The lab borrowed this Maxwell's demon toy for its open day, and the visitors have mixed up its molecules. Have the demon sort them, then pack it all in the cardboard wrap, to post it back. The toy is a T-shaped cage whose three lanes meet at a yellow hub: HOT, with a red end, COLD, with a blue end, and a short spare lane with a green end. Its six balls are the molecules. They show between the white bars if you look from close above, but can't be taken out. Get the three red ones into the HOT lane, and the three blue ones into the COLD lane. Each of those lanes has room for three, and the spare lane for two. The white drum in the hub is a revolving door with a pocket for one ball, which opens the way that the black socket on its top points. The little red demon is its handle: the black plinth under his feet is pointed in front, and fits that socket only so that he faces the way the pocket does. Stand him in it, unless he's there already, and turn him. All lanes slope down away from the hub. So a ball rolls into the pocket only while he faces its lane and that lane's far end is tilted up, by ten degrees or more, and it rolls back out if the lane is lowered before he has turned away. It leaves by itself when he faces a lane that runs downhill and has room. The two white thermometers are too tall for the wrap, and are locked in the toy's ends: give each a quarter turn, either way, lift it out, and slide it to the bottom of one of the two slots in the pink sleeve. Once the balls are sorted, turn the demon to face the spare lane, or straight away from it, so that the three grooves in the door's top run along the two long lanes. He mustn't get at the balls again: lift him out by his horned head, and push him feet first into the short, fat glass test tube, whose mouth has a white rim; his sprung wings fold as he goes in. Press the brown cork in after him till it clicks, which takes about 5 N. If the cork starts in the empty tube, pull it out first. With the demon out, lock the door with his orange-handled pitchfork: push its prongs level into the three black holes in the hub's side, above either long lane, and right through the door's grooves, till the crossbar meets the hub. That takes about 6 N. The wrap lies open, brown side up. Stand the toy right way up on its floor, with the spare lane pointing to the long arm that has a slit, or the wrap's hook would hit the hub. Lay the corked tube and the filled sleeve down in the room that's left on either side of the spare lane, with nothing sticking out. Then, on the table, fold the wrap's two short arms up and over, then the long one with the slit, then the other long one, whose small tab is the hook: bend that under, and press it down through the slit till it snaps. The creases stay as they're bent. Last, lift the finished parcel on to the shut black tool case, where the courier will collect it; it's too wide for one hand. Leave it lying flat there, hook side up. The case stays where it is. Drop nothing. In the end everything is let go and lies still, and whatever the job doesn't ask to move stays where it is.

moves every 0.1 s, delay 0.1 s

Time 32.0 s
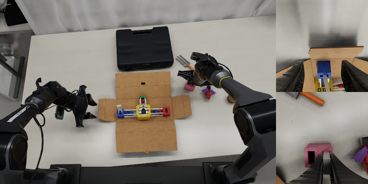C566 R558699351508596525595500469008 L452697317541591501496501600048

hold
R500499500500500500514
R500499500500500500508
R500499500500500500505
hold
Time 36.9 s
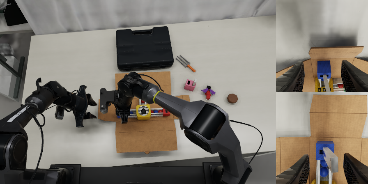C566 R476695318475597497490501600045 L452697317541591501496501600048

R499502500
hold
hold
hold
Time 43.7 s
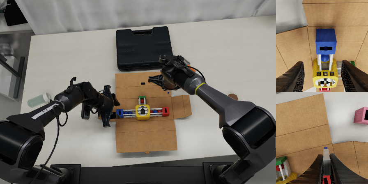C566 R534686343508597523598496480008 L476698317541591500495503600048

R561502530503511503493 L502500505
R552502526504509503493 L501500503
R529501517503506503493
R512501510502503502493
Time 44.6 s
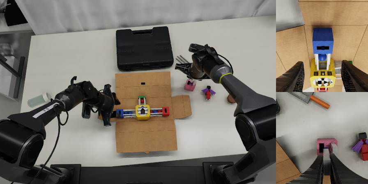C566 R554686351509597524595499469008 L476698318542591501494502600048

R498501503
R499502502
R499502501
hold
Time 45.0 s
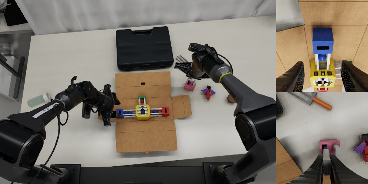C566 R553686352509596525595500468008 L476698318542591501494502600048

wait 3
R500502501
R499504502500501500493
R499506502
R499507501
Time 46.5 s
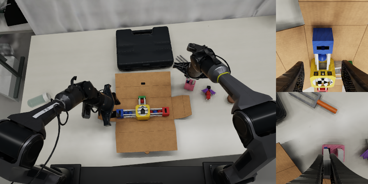C566 R552689355507596528595503468008 L476698318542591501494502600048

R500500500500500500493
R501501498
R501502498
R501502498
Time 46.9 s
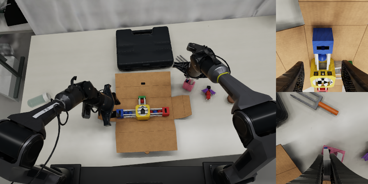C566 R552689355507596529595503468008 L476698318542591501494502600048

R501502498
R501498498
R501495498
R501492498
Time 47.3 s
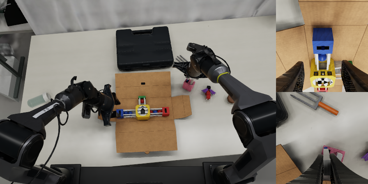C566 R552689355507595529595503468008 L476698318542591501494502600048

R501490497
R501492497
R501494497
R501495497
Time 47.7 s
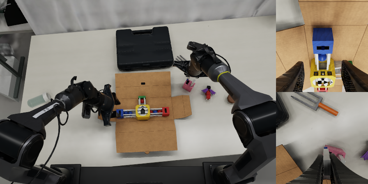C566 R552688356507596528595503468008 L476698318542591501494502600048

R501496497
R501496497
R501496498
R501497498
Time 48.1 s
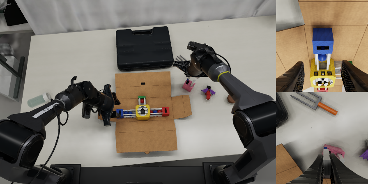C566 R552687355507596528595502468008 L476698318542591501494502600048

R500498499
hold
hold
hold
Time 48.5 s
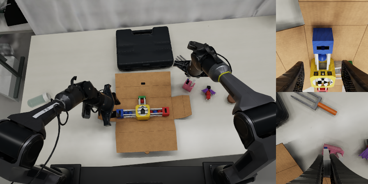C566 R552686355507596528595502468008 L476698318542591501494502600048

R502502496498501499493
R504503492495501499493
R504502492496501499493
R503501495
hold
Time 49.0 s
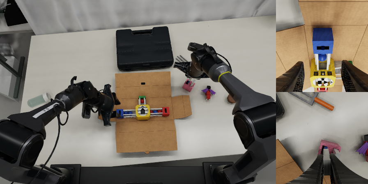C566 R553687353508597524595500468008 L476698318542591501494502600048

hold
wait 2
R500501500499509500493
R499501501499517500493
R499500502499524500493
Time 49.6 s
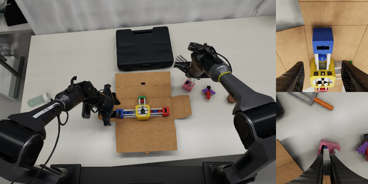C566 R553686353509597524592501461008 L476698318542591501494502600048

R499502502499525499493
R501504501499518499493
R502504501500510499493
R503504501500504498493
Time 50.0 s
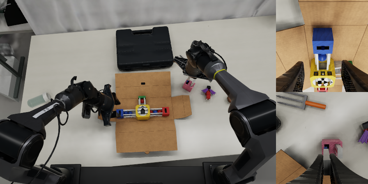C566 R552686353513597521582502443008 L476698318542591501494502600048

R503504502
R503504502
R502504502
R501503501
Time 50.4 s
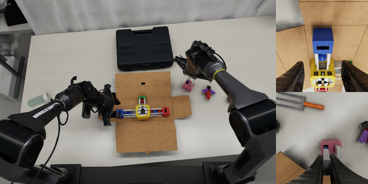C566 R552686353514597521581501442008 L476698318542591501494502600048

hold
hold
hold
hold
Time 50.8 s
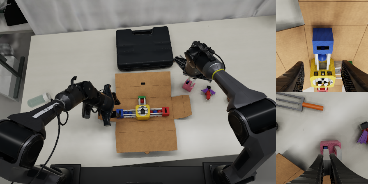C566 R552687353515597521581500442008 L476698318542591501494502600048

R500502500
R500505499
R500506499
R500508498
R500510499
R499510500
R499511500
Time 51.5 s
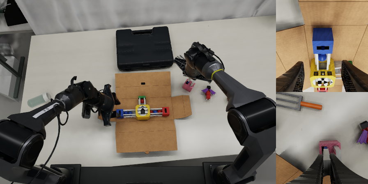C566 R553689353516597520581499441008 L476698318542591501494502600048

R499511500
R500510499
R500510499
R500511499
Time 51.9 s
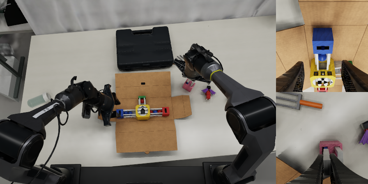C566 R552691353516597521581500441008 L476698318542591501494502600048

R500510499
R500511499
R500511499
R500510500
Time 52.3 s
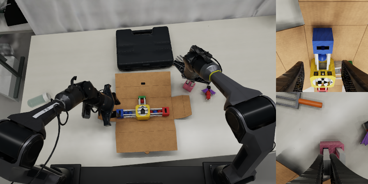C566 R552694353516597521581499441008 L476698318542591501494502600048

R500510500
R500510500
R500510499
R500510499
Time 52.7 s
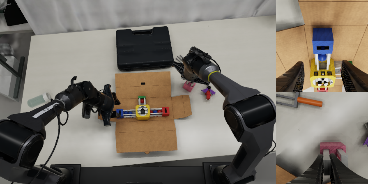C566 R552696353516597521581499441008 L476698318542591501494502600048

R500511499
R500510499
R500507499
R500504499
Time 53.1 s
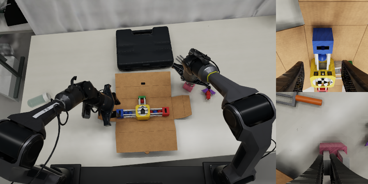C566 R552698353516597521581499441008 L476698318542591501494502600048

R500503499
R500503499
R500503499
hold
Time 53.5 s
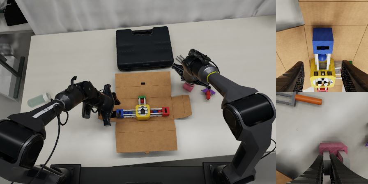C566 R552699353516597521581499441008 L476698318542591501494502600048

hold
hold
hold
hold
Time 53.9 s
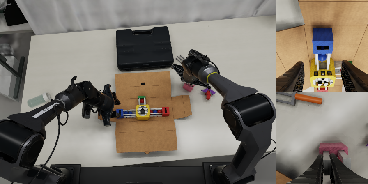C566 R552699353515597521581500442008 L476698318542591501494502600048

R500500500500499501514
R500500500500499501508
R499499500500499501505
hold
hold
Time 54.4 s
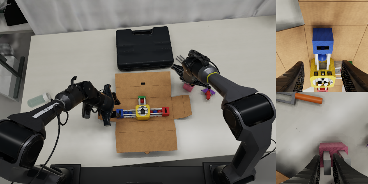C566 R552699353515597521582500442016 L476698318542591501494502600048

hold
R497486497
R496474495
R501465490504496506500
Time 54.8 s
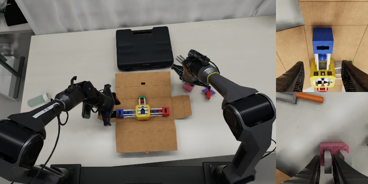C566 R552697352514597522582501442016 L476698318542591501494502600048

R507461486508492511500
R518474478516487515520
R528487475523484517520
R534507473526485508511
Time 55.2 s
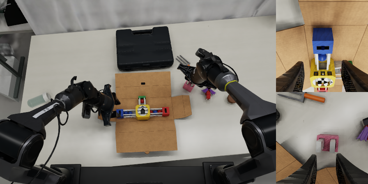C566 R557688345496594534587520454034 L476698318542591501494502600048

R536519473527487500500
R536527475524488485500
R535529477521488477500
R526518486515493480500
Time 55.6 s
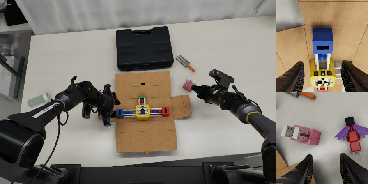C566 R567698334494584554593524474035 L476698318542591501494502600048

R521513492509492478500
R519514493505493476500
R514512494502495482500
R509508496500497489500
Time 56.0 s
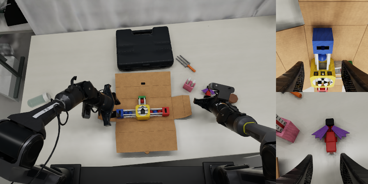C566 R573702330507578562599503484035 L476698318542591501494502600048

R503502500500499496500
R501502501
R501502500
hold
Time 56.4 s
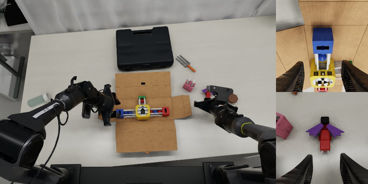C566 R574702330509578562599501485035 L476698318542591501494502600048

hold
hold
hold
hold
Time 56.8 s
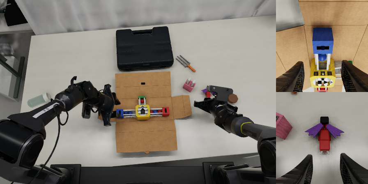C566 R574703331510578562599500485035 L476698318542591501494502600048

R500508506500501501500
R501516513500502501500
R501518517
R500514519
R501510518
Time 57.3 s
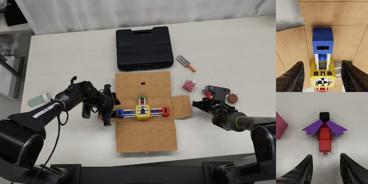C566 R574709333510579560599500483035 L476698318542591501494502600048

R502508516
R502504511
R501500507
R501498505
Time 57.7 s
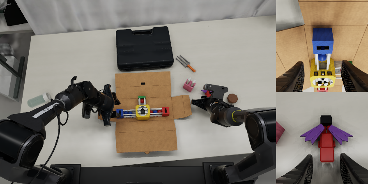C566 R574712336510579560599500483035 L476698318542591501494502600048

R501498505
R501498505
R501497505
R501497504
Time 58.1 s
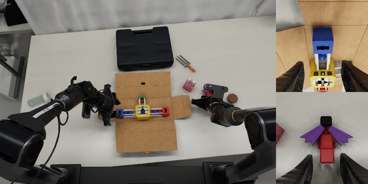C566 R575712337510579561599500483035 L476698318542591501494502600048

R500498502
hold
hold
hold
R500500500501500500465
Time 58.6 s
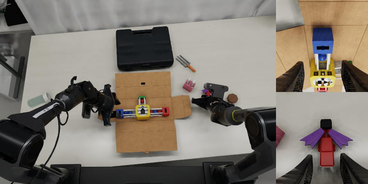C566 R575712337510578561599501483035 L476698318542591501494502600048

R500500500500500500465
R500500500500500500479
R500501499500500500485
R500501499500500500485
